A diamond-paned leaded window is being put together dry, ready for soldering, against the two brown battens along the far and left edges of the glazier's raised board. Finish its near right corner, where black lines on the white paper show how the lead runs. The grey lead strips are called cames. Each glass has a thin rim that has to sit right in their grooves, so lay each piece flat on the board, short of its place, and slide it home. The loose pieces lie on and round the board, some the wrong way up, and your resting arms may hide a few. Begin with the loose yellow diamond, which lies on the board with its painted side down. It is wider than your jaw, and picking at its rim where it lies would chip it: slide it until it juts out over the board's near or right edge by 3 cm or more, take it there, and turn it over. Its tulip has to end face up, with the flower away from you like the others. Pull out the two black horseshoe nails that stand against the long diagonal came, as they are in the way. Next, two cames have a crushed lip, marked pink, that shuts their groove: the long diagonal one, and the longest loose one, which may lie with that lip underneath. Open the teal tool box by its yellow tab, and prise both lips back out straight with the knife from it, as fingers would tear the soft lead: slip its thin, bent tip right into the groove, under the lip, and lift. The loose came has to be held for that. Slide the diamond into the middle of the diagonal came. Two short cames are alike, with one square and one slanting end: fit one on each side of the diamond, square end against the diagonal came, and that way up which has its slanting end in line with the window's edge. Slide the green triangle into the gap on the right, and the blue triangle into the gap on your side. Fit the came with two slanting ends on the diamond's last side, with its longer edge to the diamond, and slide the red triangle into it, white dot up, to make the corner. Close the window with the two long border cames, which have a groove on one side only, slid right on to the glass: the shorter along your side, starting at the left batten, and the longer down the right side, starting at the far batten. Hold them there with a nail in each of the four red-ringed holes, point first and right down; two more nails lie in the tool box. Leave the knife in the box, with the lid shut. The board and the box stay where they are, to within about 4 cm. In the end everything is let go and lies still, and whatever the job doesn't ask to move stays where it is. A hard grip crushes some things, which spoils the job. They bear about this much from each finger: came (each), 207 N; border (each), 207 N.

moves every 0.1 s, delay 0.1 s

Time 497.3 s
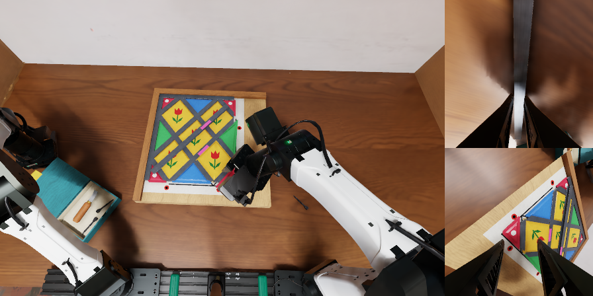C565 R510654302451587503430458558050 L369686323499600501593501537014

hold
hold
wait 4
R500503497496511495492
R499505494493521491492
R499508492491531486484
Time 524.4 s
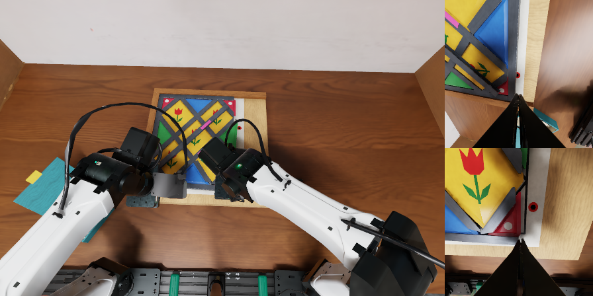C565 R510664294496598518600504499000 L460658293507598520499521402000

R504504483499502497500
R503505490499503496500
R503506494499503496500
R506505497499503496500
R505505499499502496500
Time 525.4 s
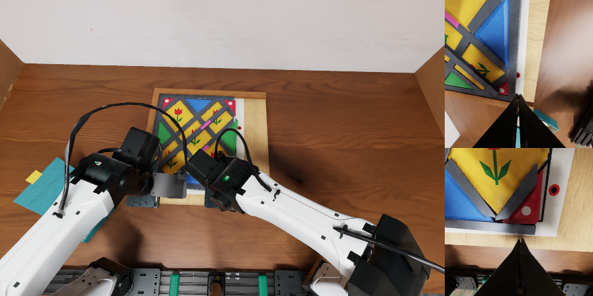C565 R503664289494598518600506499000 L460658293507598520499521402000

R510504501500502495500
R511504501500502495500
R511504500500501495500
R511504500500501495500
R511503500500501495500
R509503501500501496500
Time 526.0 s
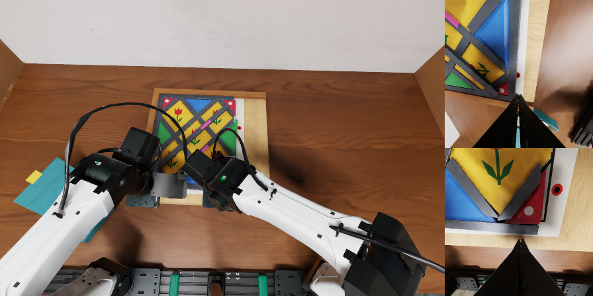C565 R503665289496598518600505499000 L460658293507598520499521402000

R507503501
R505502500
R504502500
R503502499
R503502499
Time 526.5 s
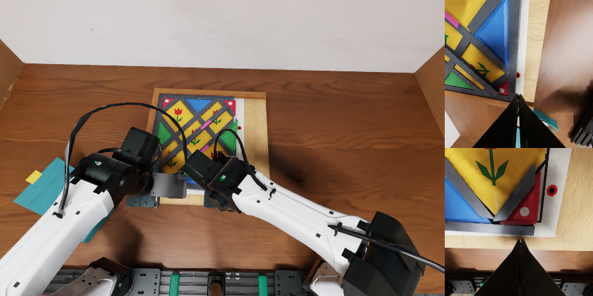C565 R504665289498598518600502499000 L460658293507598520499521402000

R502502499
R502502499
R502502499
R502502499
R502501499
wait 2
R500500504
R500500507
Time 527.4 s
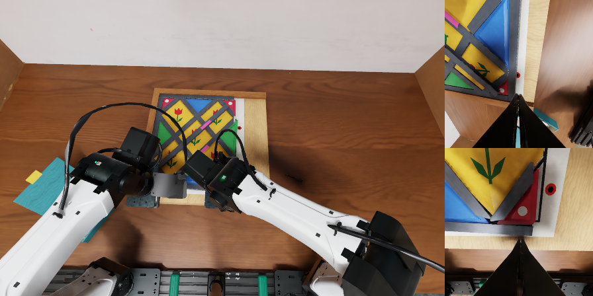C565 R505665289499598518600502498000 L460658293507598520499521402000

R500500509
R498498510
R496496510
R495495512
R495495514
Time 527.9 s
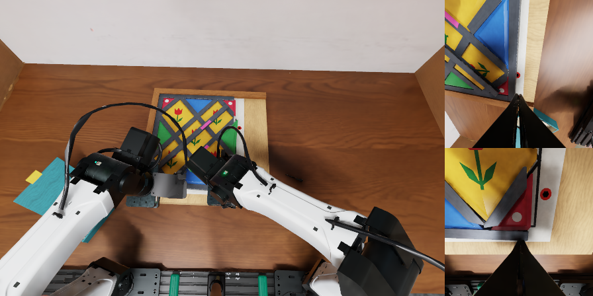C565 R507666291500599516600500498000 L460658293507598520499521402000

R494495514
R494495511
R494495510502499502500
R494495509503500502500
R494495509503500502500
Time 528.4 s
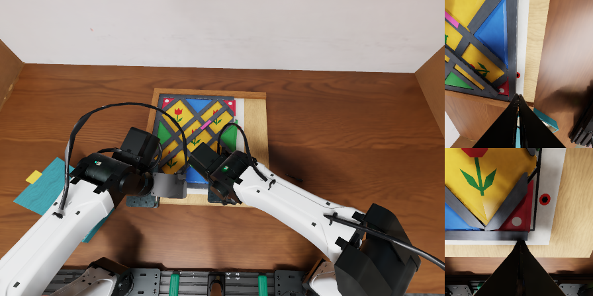C565 R507666292500599515600500498000 L460658293507598520499521402000

R494495509503500502500
R494495509503500502500
R494495508503500502500
R495496506
R495496505
R496496504
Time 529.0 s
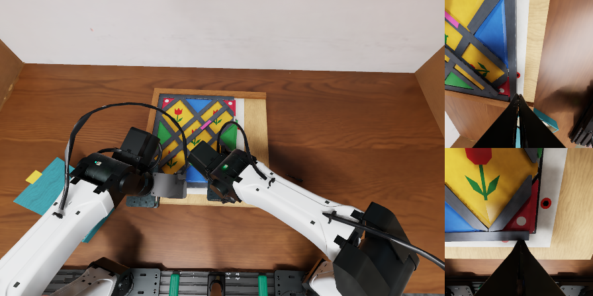C565 R506666293499599517600501498000 L460658293507598520499521402000

R497497503
R498498501
hold
hold
hold
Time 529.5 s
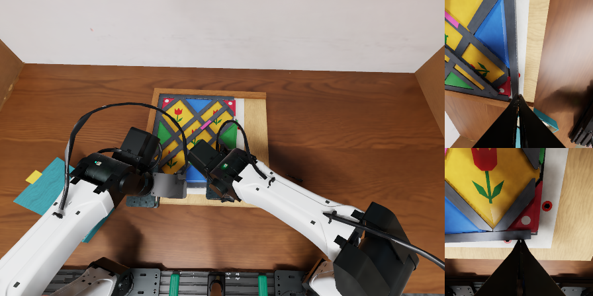C565 R506666294499598518600502498000 L460658293507598520499521402000

R500497495 L493500500499485499514
R500496489 L486500500497470497506
R500496489 L481500499496457495500
R501496490 L477499501497450495500
R501479488503500505500 L476499501497448495506
R500463486507500510500 L475499501498446496506
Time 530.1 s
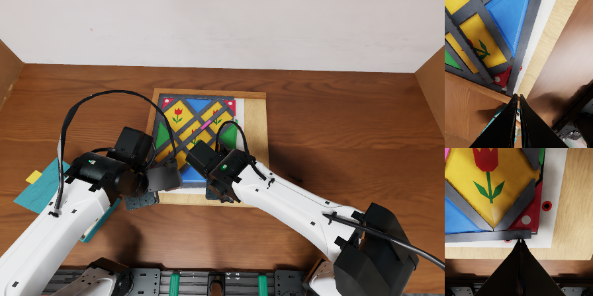C565 R505664294498598520600502498000 L455658292503598517541514410004

R501467486506500509500 L475499501498446496505
R504484486502500505500 L474499501499446496500
R500494495496485498508 L474499500499445496500
R495491504494470495508 L475498499499445497500
R487490513494457496510 L475499499499445497505
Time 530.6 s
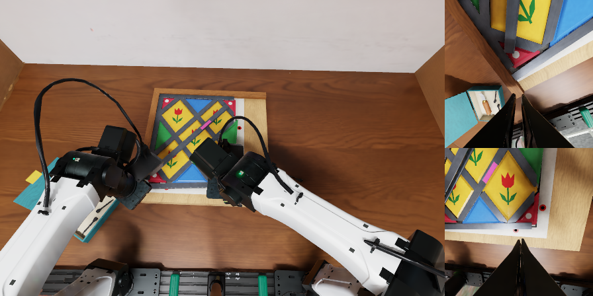C565 R504653295489596527599510504003 L448658292500599514585507447008

R485495517493451498506 L474498500500445498505
R485502513493447498509 L474498500500445499505
R483504512494445499507 L474498500500446499500
R481503511496444502509 L473498500501446500500
R480502511497443504506 L473497500501445500500
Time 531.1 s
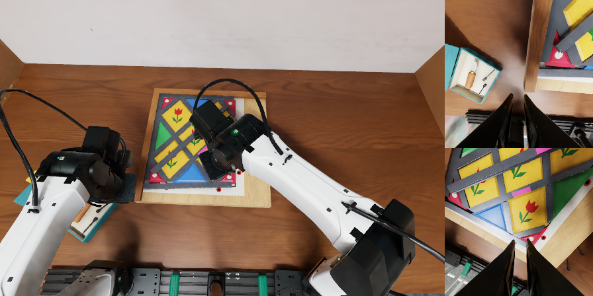C565 R499649307481597517583507556018 L441658291496599509599503510015

R481502511499444505509 L473497500500445500505
R480502512501444507507 L473497500501445501505
R480502511502444508510 L473497501501446502500
R480501511503445509506 L473495502501446502500
R479501511505446511506 L473496501501445503500
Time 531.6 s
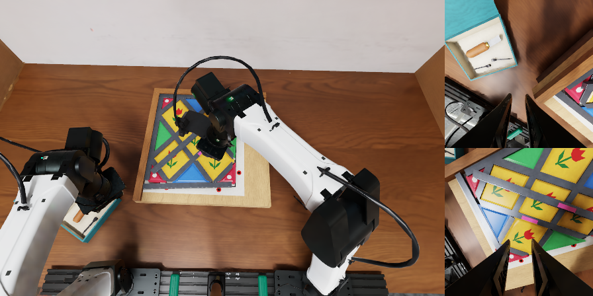C565 R494649319470595506532504595033 L432659289494600504573501569020

R478500512506446513500 L472496501502445504500
R479500511508447514500 L472502500502445504500
R478500512509448515500 L472508500502446504500
R478500511511449516500 L472516498501446504500
R477500512513450517500 L473523496500446505500
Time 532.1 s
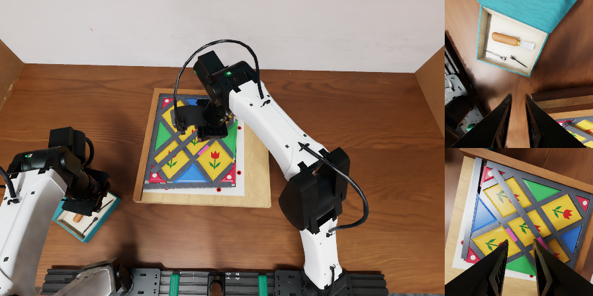C565 R487648331459591498472489595037 L423660289492600501515500599020

R478500511514451517500 L474528491498445504500
R478499511515451518500 L474529490497445504500
R484501503510464515500 L474529489497445505500
R488503497504478511500 L475530488497446505500
R493501490499488507500 L481520489498461505500
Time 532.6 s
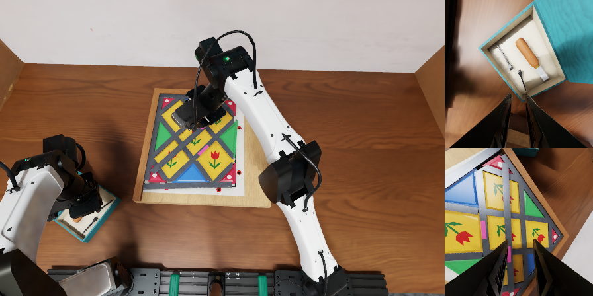C565 R481647340449585492432465564037 L414671287492600495452500587020

R493501489496493506500 L487511491497476504500
R495504488493496504500 L491504495498487504500
R496504488493497504500 L492503496498492504500
R496504490493498503500 L492503496498495503500
R498505493495499502500 L492503496498496503500
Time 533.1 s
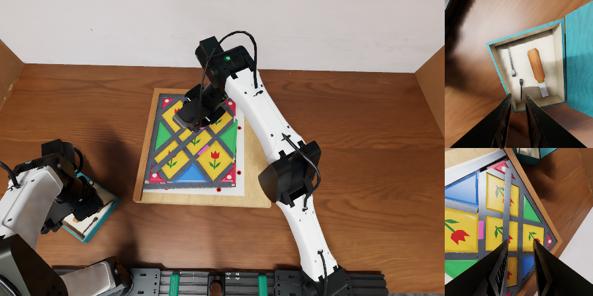C565 R480646339445583489429461558037 L412674285492599493431500573020

R499503496497500501500 L494503496497498502500
R500502498 L496502497
R500498500 L498501499
R500497500
R501497501
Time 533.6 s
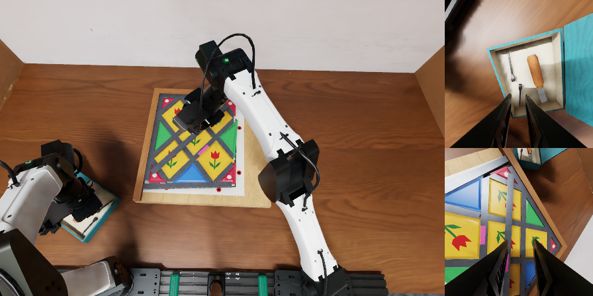C565 R479648338445582485429462559037 L410675284490599490430500571020

R501497500
R501496500
R501496500
R501496500
R501496501
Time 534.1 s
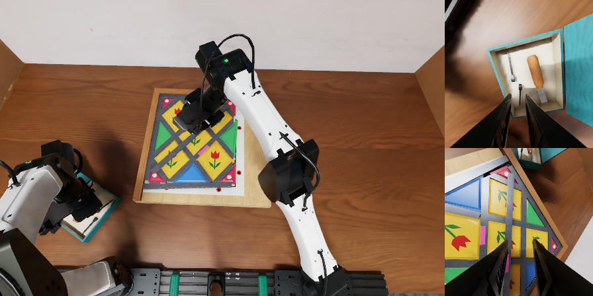C565 R479649338445582485429463559037 L410675284490599490430500571020

R501495500
R500494500
R500494501
R501495500
R500496501
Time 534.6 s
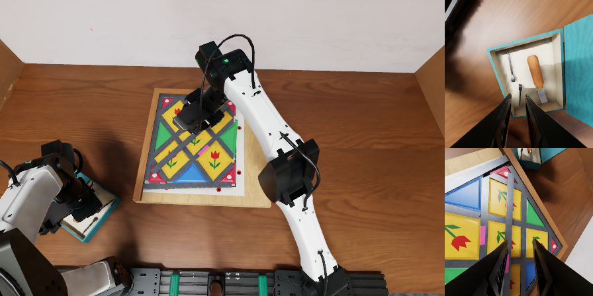C565 R479649338445582485429463559037 L410675284490599490430500571020

R500496500
R500499501
hold
hold
R501504501502503494500
R502509500504505488500
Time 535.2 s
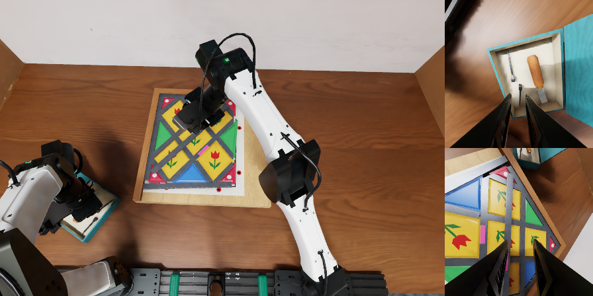C565 R480648338445582486429462559037 L410675284490599490430500571020

R502513499506507483500
R501515497507508480500
R500518495507508479500
R502520496507509478500
R504525498503507483500
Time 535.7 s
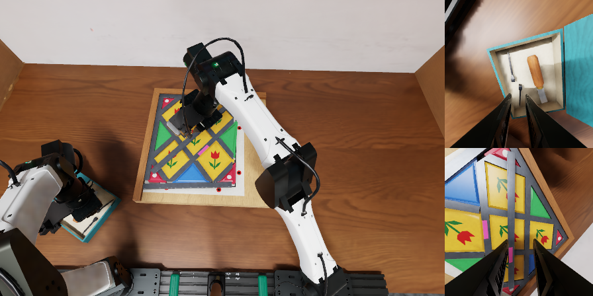C565 R481650338461592498428471563037 L410675284490599490430500571020

R504526499500505487500
R503527499497502491500
R501529498496501493500
R498531498496500495500
R497534497495499495500
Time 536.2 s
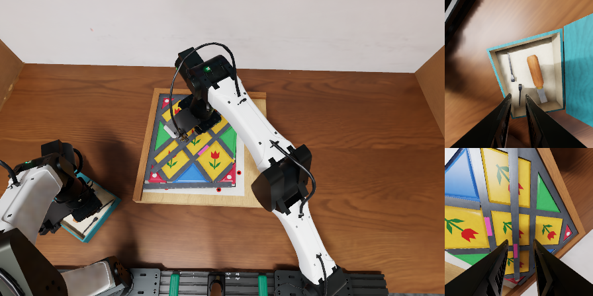C565 R482652339471596503429476566037 L410675284490599490430500571020

R498535495494499495500
R497536495495499495500
R497539495495499495500
R498537494495499495500
R498529493495498496500
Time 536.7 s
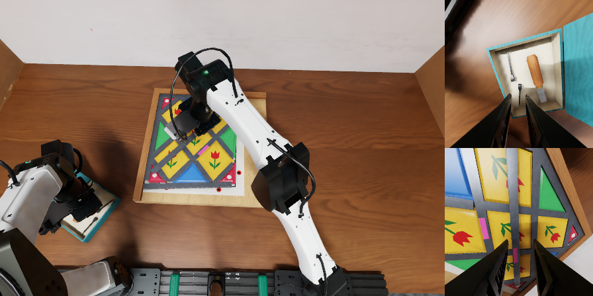C565 R482657339473596503429478567037 L410675284490599490430500571020

R498523493496498497500
R497521494496498497500
R497520493496498497500
R497518494497498497500
R497518494497498497500
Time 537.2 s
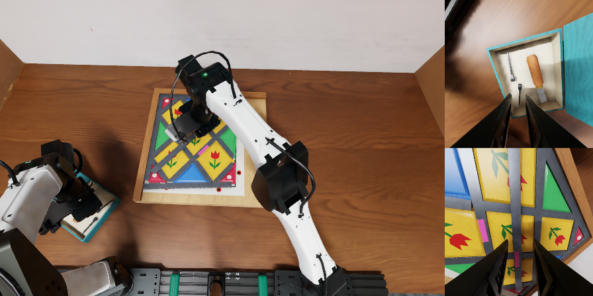C565 R482659339473596502429479567037 L410675284490599490430500571020

R497518494497498497500
R498517495497498498500
R500515497497499498500
R501509499
R500503500
